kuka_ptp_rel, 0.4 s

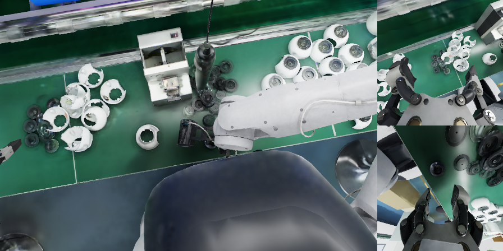R joints -149 63 145 -124 13 16 60, 267 -89 67, 0 0 -100, 95 -31 0, 52. L joints 102 -52 -145 -121 12 -32 -79, 355 449 229, 76 -29 -59, -38 -93 -3, 121. Camera 191 24 902, 15 -3 -99, -18 -98 0

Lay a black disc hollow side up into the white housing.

R: PTP_REL {A1 -2.17, A2 3.35, A3 0.75, A4 1.53, A5 0.40, A6 2.18, A7 -0.83}
R: GRIP(52.2)
